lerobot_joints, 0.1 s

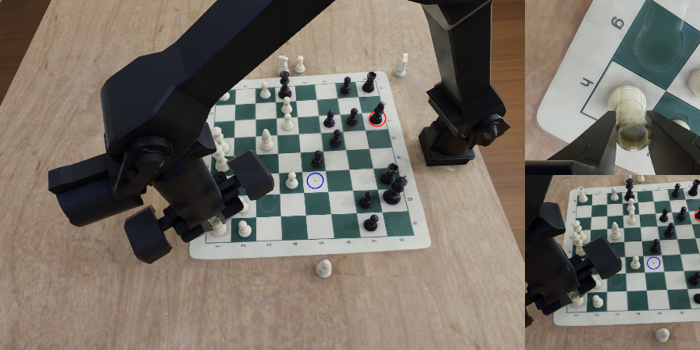R joints 18 122 90 -61 0 78, 369 123 35, -4 -1 -100, -86 -50 4, 12. Camera 271 289 475, 6 -48 -88, -100 2 -7
{"j1.pos": 18.2, "j2.pos": 121.6, "j3.pos": 90.3, "j4.pos": -61.0, "j5.pos": -0.2, "j6.pos": 78.0, "grip.pos": 14}

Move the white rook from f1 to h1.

{"j1.pos": 18.0, "j2.pos": 121.8, "j3.pos": 90.2, "j4.pos": -60.5, "j5.pos": -0.6, "j6.pos": 78.0, "grip.pos": 9}
